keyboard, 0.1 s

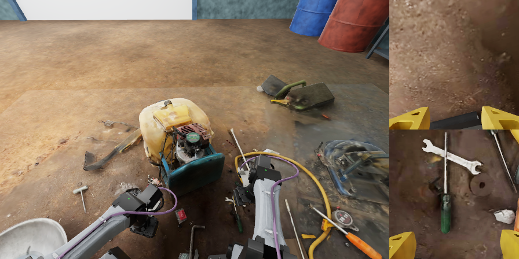R 218 712 294, -2 99 14, 99 0 14, 58. L -184 769 198, 0 100 1, 96 0 -26, 35. Camera 1106, 1 72 70, 100 -1 0

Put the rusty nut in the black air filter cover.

L> d9 w5 x6
